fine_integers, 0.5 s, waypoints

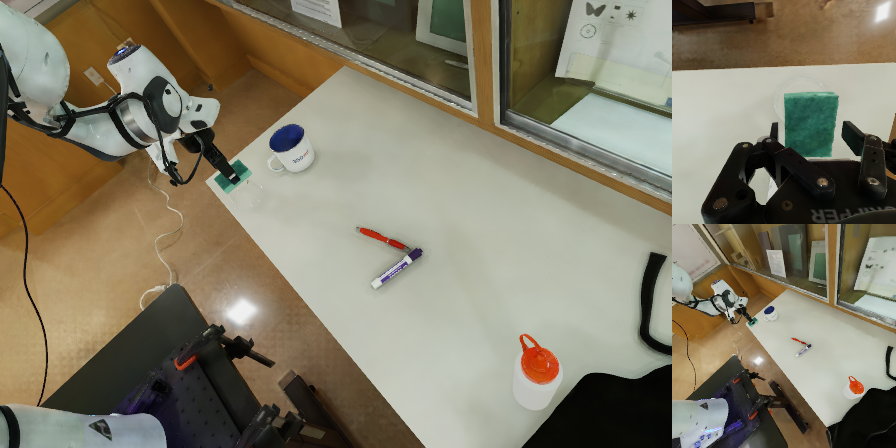R 457 415 100, 0 0 -100, 8 100 0, 76. Camera 386 -393 700, 17 60 -78, 70 -63 -33
45654,41469,10042,1291,31339,-58,7610

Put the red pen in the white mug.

46901,37241,15145,-1853,31659,-639,7617
